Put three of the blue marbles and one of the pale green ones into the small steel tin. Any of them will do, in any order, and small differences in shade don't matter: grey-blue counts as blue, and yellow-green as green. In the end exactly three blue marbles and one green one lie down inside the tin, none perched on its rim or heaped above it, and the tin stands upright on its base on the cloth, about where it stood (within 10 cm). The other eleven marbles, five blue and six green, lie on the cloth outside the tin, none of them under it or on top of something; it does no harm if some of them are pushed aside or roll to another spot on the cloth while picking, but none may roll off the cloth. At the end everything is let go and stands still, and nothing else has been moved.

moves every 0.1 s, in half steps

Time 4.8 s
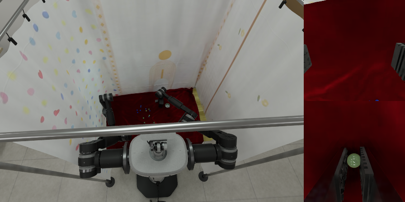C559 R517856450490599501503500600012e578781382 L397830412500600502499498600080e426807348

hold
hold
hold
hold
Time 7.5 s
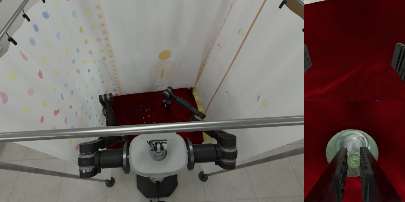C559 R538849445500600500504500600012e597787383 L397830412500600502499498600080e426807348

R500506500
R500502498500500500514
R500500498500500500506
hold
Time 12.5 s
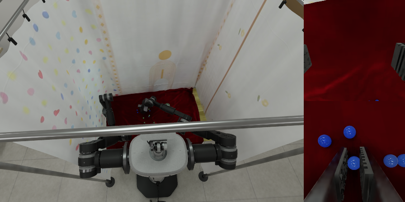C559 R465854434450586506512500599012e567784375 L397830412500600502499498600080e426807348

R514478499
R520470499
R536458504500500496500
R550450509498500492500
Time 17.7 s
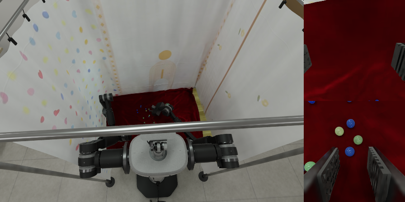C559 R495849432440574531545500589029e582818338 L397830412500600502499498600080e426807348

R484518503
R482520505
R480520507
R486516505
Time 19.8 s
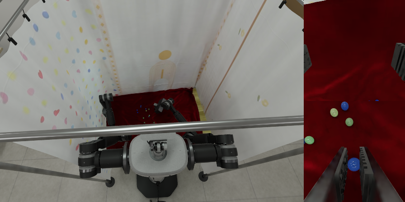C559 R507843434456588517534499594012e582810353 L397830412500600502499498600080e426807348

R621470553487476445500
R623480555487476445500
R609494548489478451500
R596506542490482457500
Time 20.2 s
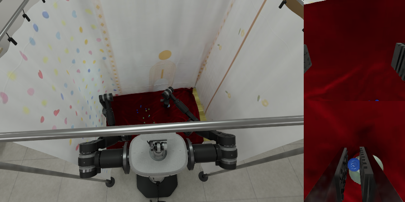C559 R532842443491600502516499599012e586795373 L397830412500600502499498600080e426807348

R559518525493490474500
R523522513499496490500
R508516502e517492511
R502504500e515494511
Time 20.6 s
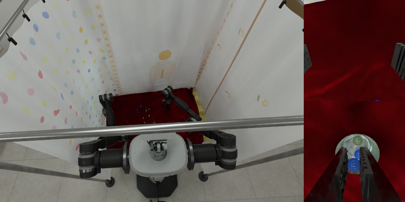C559 R537846444499600500512500599012e589791378 L397830412500600502499498600080e426807348

R506498504
hold
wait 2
R502506502
R504514502
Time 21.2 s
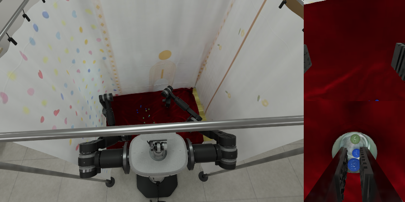C559 R537846445499600500512500599012e589791378 L397830412500600502499498600080e426807348

R504514502
R502514500
R500510500e514494509
R500506500e515492511
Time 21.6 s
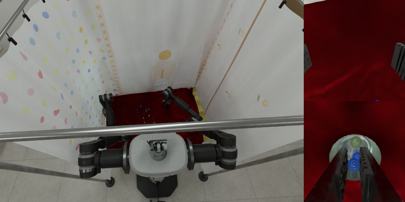C559 R537849445499600500512501599012e591791379 L397830412500600502499498600080e426807348

R506502502500500498514
R502500500500500500506
hold
hold
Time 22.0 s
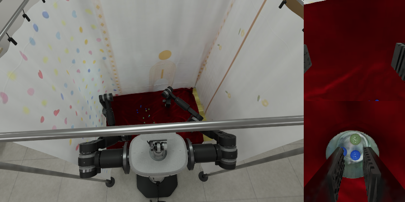C559 R538849445500600500512500599019e592790379 L397830412500600502499498600080e426807348

hold
hold
hold
R500492500
R500486500
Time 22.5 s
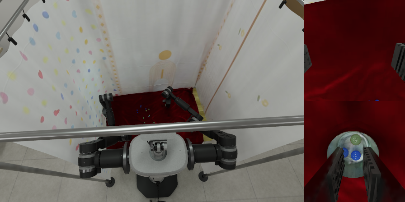C559 R538848445499600500512500599019e592790380 L397830412500600502499498600080e426807348

R500472502
R500460502
R469460484500486502510
R438466464500474506510
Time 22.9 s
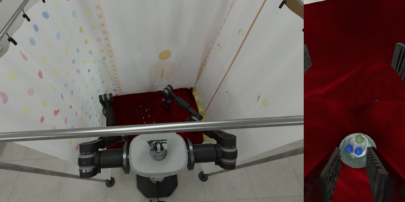C559 R534841443499600500505500600027e590788380 L397830412500600502499498600080e426807348

R409478447500466508500
R393488438497458510500e468492498
R388496431497456510500e466488500
R393500436500456508500
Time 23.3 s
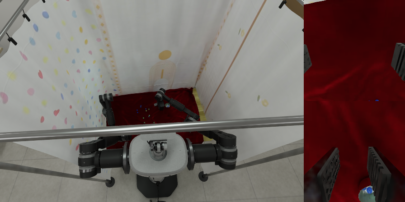C559 R512838430492600497474501597029e583787379 L397830412500600502499498600080e426807348

R392508434497458510500
R392514434497460510500
R411528445498468508500
R430536456498476506500
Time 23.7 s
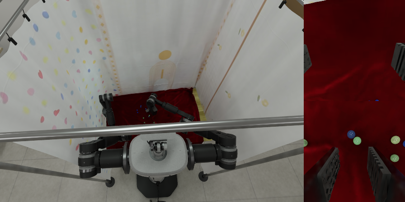C559 R492843418487599493449500586029e572786376 L397830412500600502499498600080e426807348

R461536474500486502500
R485532487
R496516494
R500504498
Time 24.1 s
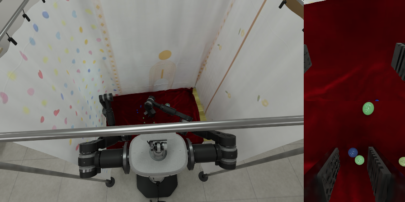C559 R488848415487599492445500584029e569786374 L397830412500600502499498600080e426807348

hold
hold
R498512500
R496524500
R496528498
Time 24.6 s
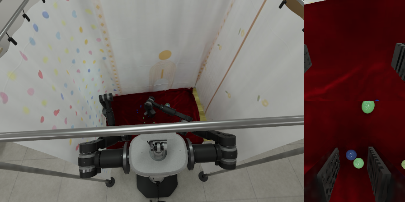C559 R488851415487599492445500584029e569787374 L397830412500600502499498600080e426807348

R494530496
R496524498
R498516498
R498508498
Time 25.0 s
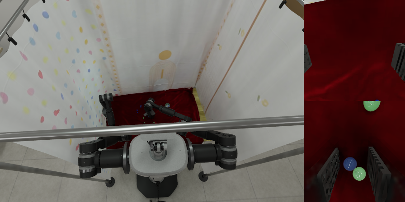C559 R487856415487599492445500584029e568787373 L397830412500600502499498600080e426807348

hold
R500502500498500500480
R500502500500500500480
R500500500
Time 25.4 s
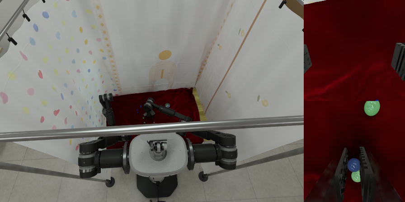C559 R487855415487599492445500583012e568787373 L397830412500600502499498600080e426807348

R500500500500500500504
R502496500
hold
hold
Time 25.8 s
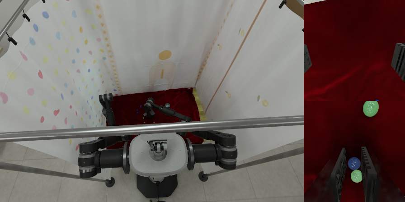C559 R487854415487599492445500583015e568787373 L397830412500600502499498600080e426807348

hold
R502492500500500500493
R502484500500500500493
R502474502
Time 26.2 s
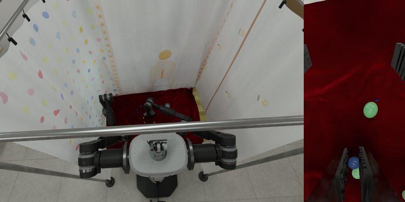C559 R487852414487599492445500583011e568787374 L397830412500600502499498600080e426807348

R504464504
R523452517502504498500
R542444528502506498500
R575456548502510496500
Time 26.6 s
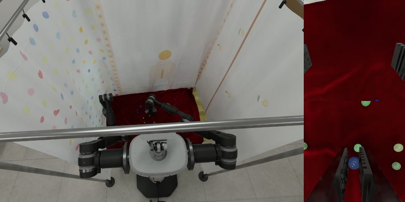C559 R494842418488599493447500585011e573785377 L397830412500600502499498600080e426807348

R604472566504516492500
R614486573507518490500
R616492571505518490500
R616500571505518490500
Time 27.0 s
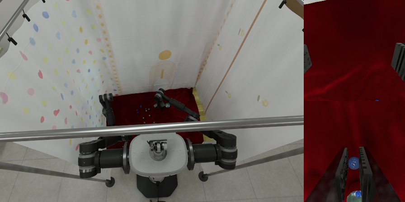C559 R517839433495600497458500591011e586785382 L397830412500600502499498600080e426807348

R616506571504518492500
R601514560504514492500
R585520551504512492500
R550524529500508496500
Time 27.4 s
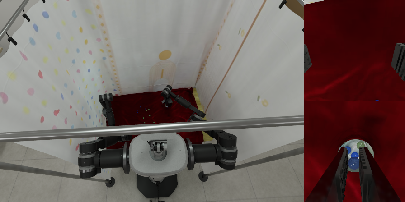C559 R536842444500600500468500595011e596785384 L397830412500600502499498600080e426807348

R523526511
R508516502
R502504500
hold
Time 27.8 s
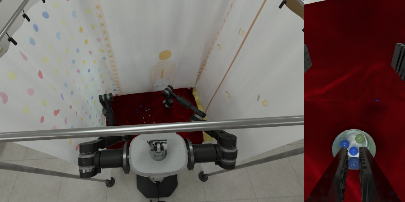C559 R538845445500600500469500595011e597785384 L397830412500600502499498600080e426807348

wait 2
R500508500
R500516500
R500516500
R498516498
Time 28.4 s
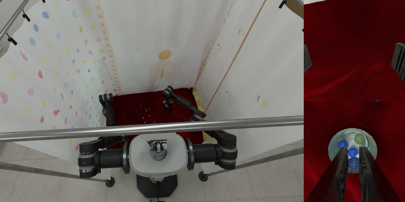C559 R538847446500600500469500595011e597785384 L397830412500600502499498600080e426807348

R500512498
R500506500
R500502500500500500507
R500502500500500500507
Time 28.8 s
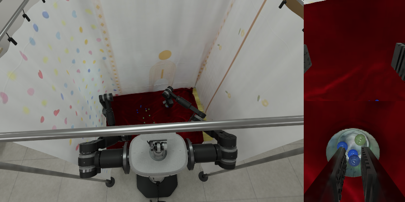C559 R538849446500600500469500595016e597786384 L397830412500600502499498600080e426807348

hold
Re508496504
Re508496504
hold
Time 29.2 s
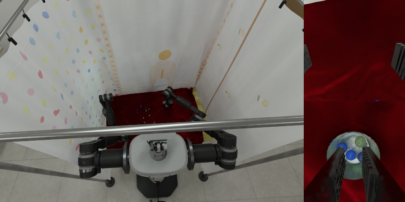C559 R538849445500600500469500595017e597785384 L397830412500600502499498600080e426807348

hold
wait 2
R500490500
R500482500
R498468500
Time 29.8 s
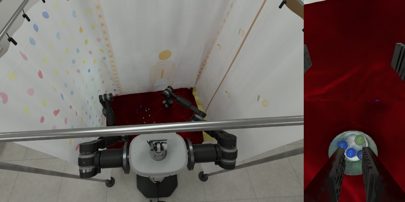C559 R538846445500600500469500595017e598785385 L397830412500600502499498600080e426807348

R498458500
R496436498502500500540
R494416494502500500540
R489416489502500500540
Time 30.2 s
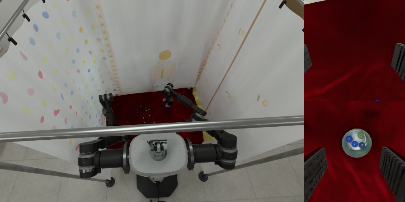C559 R537834444500600500468500595055e598782387 L397830412500600502499498600080e426807348

R485420487502500500526
R487444489500500502510
R490466493
R496484498
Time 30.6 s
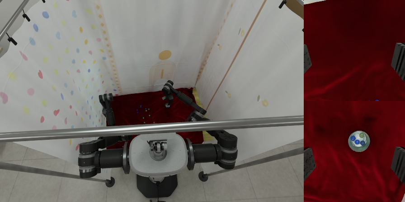C559 R536822441500600500469500595080e597778388 L397830412500600502499498600080e426807348

R498496500
hold
hold
hold
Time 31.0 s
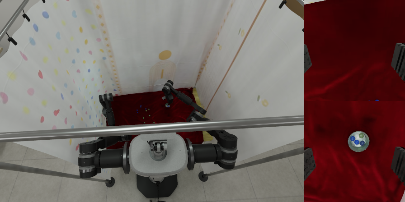C559 R535822441500600500469500595080e597778389 L397830412500600502499498600080e426807348

hold
hold
hold
hold
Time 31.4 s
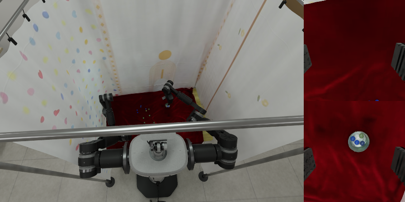C559 R535822441500600500469500595080e597778389 L397830412500600502499498600080e426807348

hold
hold
hold
hold
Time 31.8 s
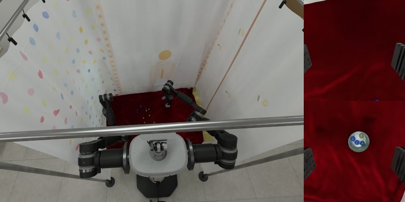C559 R535822441500600500469500595080e597778389 L397830412500600502499498600080e426807348

done
